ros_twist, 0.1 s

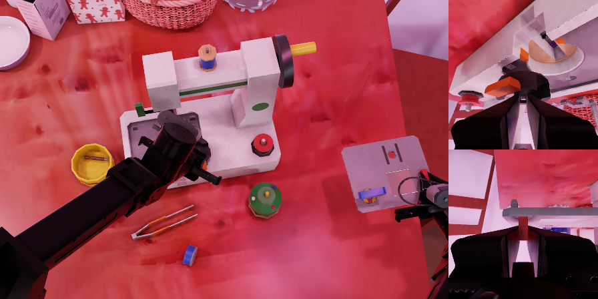R 287 -417 170, 85 14 -51, -16 99 0, 8. L 378 5 97, 54 -34 -77, 53 85 0, 9. Camera -13 -43 1106, 36 -1 -93, -3 -100 0

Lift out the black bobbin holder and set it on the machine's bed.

right_twist: {linear: {x: 0.000, y: 0.000, z: 0.000}, angular: {x: 0.00, y: 0.00, z: 0.00}}
right_gripper: {position: 0.000}
left_twist: {linear: {x: 0.029, y: -0.153, z: 0.002}, angular: {x: 0.00, y: 0.00, z: 0.00}}
left_gripper: {position: 0.000}
